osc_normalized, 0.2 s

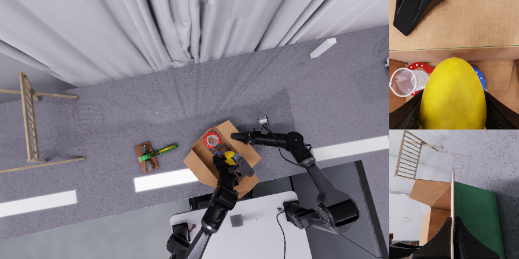R 430 -39 115, 29 92 -26, 20 -33 -92, 3. L 333 14 112, 38 -26 -89, -86 -45 -24, 61. Camera 430 129 867, 8 -1 -100, -20 -98 0

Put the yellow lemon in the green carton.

[0.000, 0.000, 0.000, -0.009, -0.006, 0.000, 1.00, 0.017, -0.019, -0.130, 0.001, 0.002, -0.001, -0.17]
